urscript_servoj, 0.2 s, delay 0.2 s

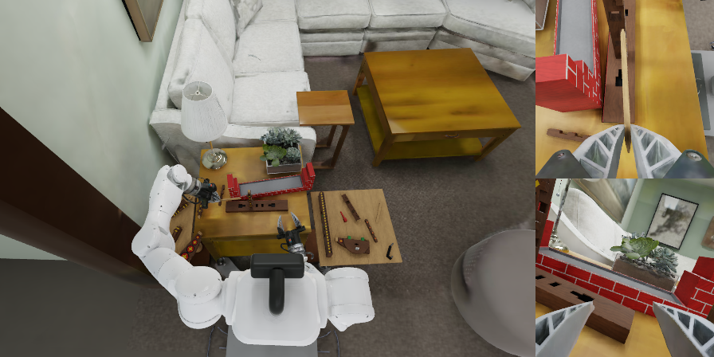R joints -93 -80 51 -51 -17 -40 -37, 437 -75 61, 97 24 2, 22 -92 32, 62. L joints 38 -42 -34 -53 -8 -4 -77, 493 265 149, 5 -50 -87, -100 -5 -3, 5. Camera -98 8 1389, 50 1 -87, 0 -100 -1
servoj([-1.6148, -1.3949, 0.8913, -0.8918, -0.3039, -0.7032, -0.6449]) # right
rq_move(109) # right
servoj([0.6630, -0.7311, -0.5944, -0.9319, -0.1313, -0.0643, -1.3357]) # left
rq_move(244) # left

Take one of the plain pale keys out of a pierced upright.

servoj([-1.6680, -1.2767, 0.8936, -1.1515, -0.2119, -0.4962, -0.4505]) # right
rq_move(171) # right
servoj([0.7770, -0.6659, -0.6008, -0.9628, -0.1586, -0.0910, -1.2582]) # left
rq_move(255) # left
